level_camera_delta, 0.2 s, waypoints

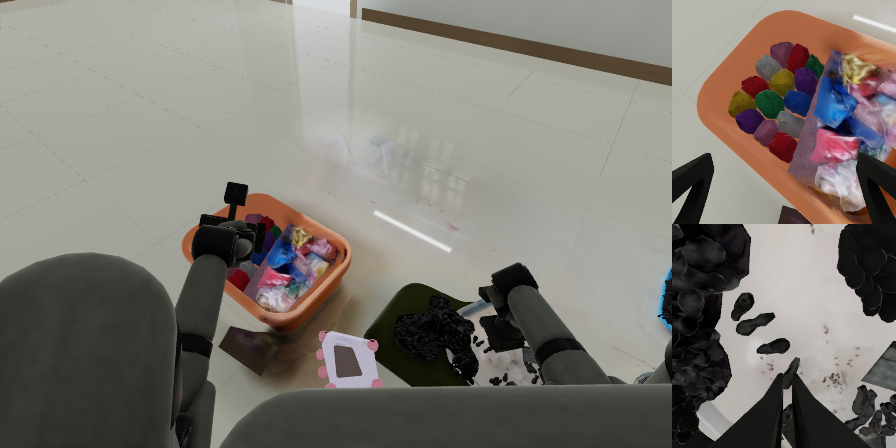R 375 757 335, 6 100 -6, 99 -5 10, 5. L -233 564 528, -14 66 74, 98 22 -1, 89. Base. Camera 928, 0 72 70, 100 0 0

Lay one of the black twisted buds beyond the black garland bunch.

R501483502501500500495 L500500500500500500499 B500500500
